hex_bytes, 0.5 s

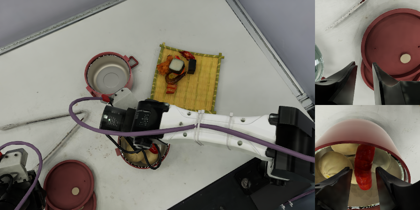R -27 698 99, -13 97 19, 79 -1 61, 37. L -313 694 -52, -8 90 42, 98 -1 20, 24. Camera 775, 1 96 27, 100 -1 0

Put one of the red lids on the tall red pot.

8D4A1E5308D58F668E992800800800800800800BB5
